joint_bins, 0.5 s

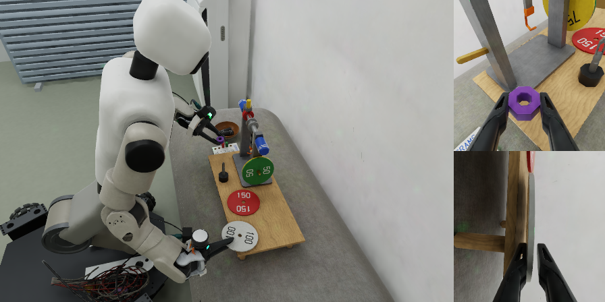R joints 13 -8 -30 15 -76 -32 -55, 170 -253 81, 94 33 -11, 10 4 99, 5. L joints -9 47 -39 -16 -24 -1 -1, 232 113 141, 68 -65 -35, -72 -68 -14, 26. Camera 41 -712 827, 19 73 -66, 97 -25 0

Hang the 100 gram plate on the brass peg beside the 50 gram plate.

147 134 124 77 130 160 132 0 128 128 128 128 128 128 128 0
